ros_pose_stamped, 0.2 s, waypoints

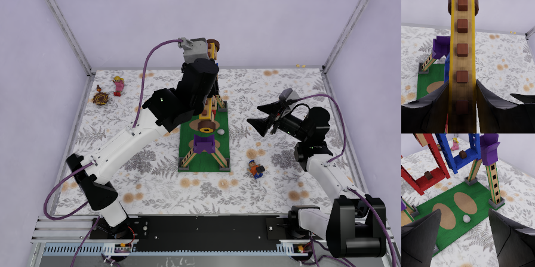R 324 -161 238, 59 81 -1, 80 -59 -4, 62. L 359 0 372, 94 -17 -30, -11 -97 23, 31. Camera -169 11 944, 51 1 -86, 1 -100 -1
right_pose: {position: {x: 0.3237, y: -0.1605, z: 0.2379}, orientation: {x: -0.640, y: -0.306, z: -0.622, w: 0.331}}
right_gripper: {position: 0.0622}
left_pose: {position: {x: 0.3590, y: 0.0000, z: 0.3718}, orientation: {x: 0.805, y: 0.023, z: 0.580, w: 0.123}}
left_gripper: {position: 0.0311}

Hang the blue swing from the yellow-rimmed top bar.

right_pose: {position: {x: 0.3227, y: -0.1545, z: 0.2481}, orientation: {x: -0.624, y: -0.328, z: -0.627, w: 0.332}}
left_pose: {position: {x: 0.3765, y: 0.0027, z: 0.3468}, orientation: {x: 0.838, y: 0.019, z: 0.542, w: 0.061}}
left_gripper: {position: 0.0000}
